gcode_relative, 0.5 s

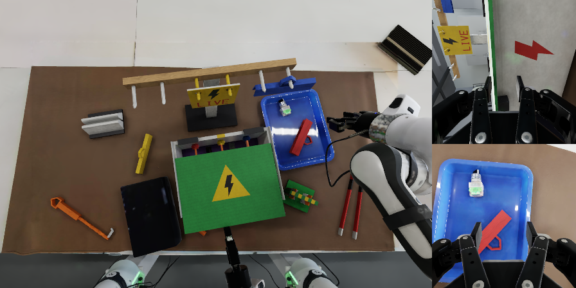R 645 -420 208, 42 12 -90, 28 -96 0, 59. L 267 -34 179, 96 22 -18, -18 -2 -98, 40. Camera 454 18 866, 15 -2 -99, 0 -100 2

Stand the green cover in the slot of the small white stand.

T1 G91 G1 X0.0 Y0.0 Z0.0 A0.0 B0.0 C0.0 S59.6
T2 G91 G1 X-1.9 Y-7.3 Z4.1 A-0.5 B-0.3 C-1.0 S40.1
